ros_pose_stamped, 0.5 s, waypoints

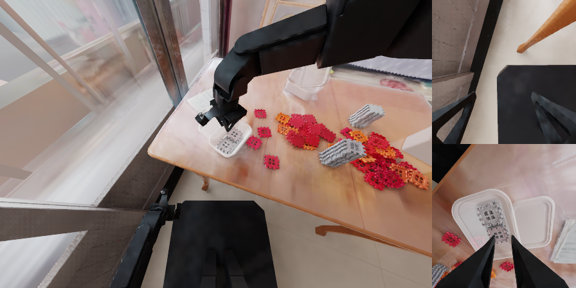R 490 -11 82, -5 0 -100, 81 59 -4, 29. L 251 265 -295, 30 0 -95, -1 -100 0, 99. Base. Camera 219 24 422, 50 0 -86, 0 -100 0
right_pose: {position: {x: 0.4896, y: -0.0106, z: 0.0819}, orientation: {x: -0.453, y: -0.891, z: 0.013, w: 0.020}}
right_gripper: {position: 0.0288}
left_pose: {position: {x: 0.2511, y: 0.2655, z: -0.2947}, orientation: {x: -0.989, y: 0.004, z: -0.151, w: 0.000}}
left_gripper: {position: 0.0992}
base: {forward: 0.0000, left: 0.0000, turn_left: 0.000}

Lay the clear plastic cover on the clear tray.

right_pose: {position: {x: 0.5691, y: -0.0242, z: 0.0821}, orientation: {x: -0.685, y: -0.726, z: 0.028, w: 0.052}}
right_gripper: {position: 0.0300}
left_pose: {position: {x: 0.2511, y: 0.2655, z: -0.2947}, orientation: {x: -0.989, y: 0.004, z: -0.151, w: 0.001}}
